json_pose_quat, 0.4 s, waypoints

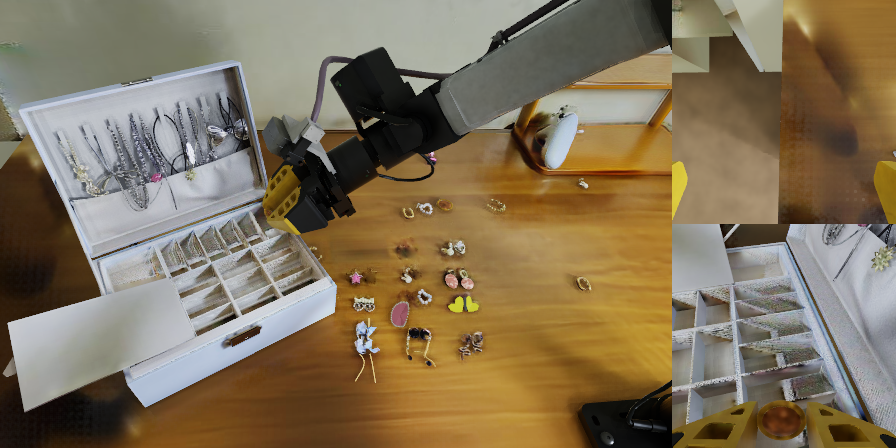R 270 9 78, -21 86 -46, 97 23 0, 23. L 270 445 304, 46 -1 -89, 0 -100 1, 94. Camera -119 -15 453, 69 -10 -71, -9 -99 4
{"right": {"position": [0.270, 0.009, 0.078], "rotation": [0.407, -0.529, -0.671, -0.322], "gripper": 0.023}, "left": {"position": [0.270, 0.445, 0.304], "rotation": [0.006, 0.971, 0.002, 0.237], "gripper": 0.094}}

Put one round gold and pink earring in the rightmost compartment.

{"right": {"position": [0.266, 0.006, 0.067], "rotation": [0.408, -0.533, -0.672, -0.313], "gripper": 0.000}}
